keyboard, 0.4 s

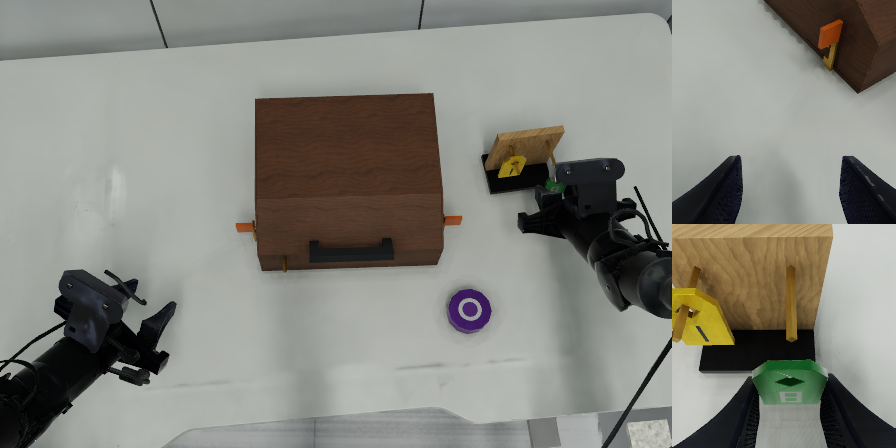R 290 886 395, -12 68 73, 99 1 15, 30. L -226 851 237, 39 62 68, 87 1 -50, 49. Camera 946, 0 93 37, 100 0 0

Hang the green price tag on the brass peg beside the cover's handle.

R> a18 s34 k5 e1 x6
